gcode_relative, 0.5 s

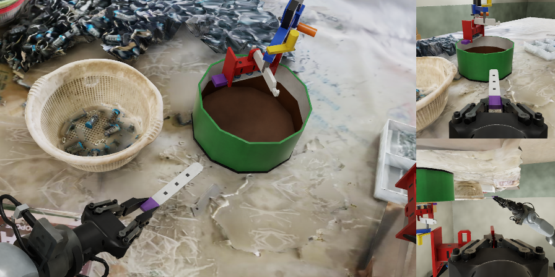R 286 -251 166, 30 95 0, -95 30 0, 5. L 378 152 101, 59 -69 -41, -75 -66 2, 22. Camera 9 197 851, 55 -17 -82, -9 -99 14

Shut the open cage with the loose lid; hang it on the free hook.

T1 G91 G1 X0.0 Y0.0 Z0.0 A0.0 B0.0 C0.0 S0.0
T2 G91 G1 X-26.7 Y55.4 Z99.2 A-0.7 B-0.2 C0.2 S0.0
